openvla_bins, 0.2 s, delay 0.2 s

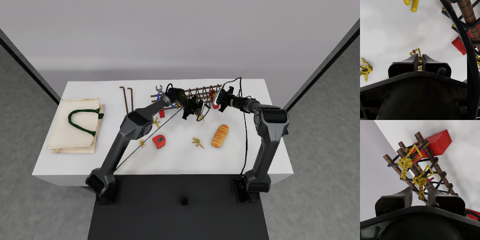R 219 -132 1075, -41 -29 86, -41 91 11, 24. L 89 -43 1071, 46 35 81, 47 -87 11, 6. Camera 1003, 1 -51 -86

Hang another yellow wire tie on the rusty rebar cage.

135 134 112 128 128 128 65 129 130 128 122 108 108 4
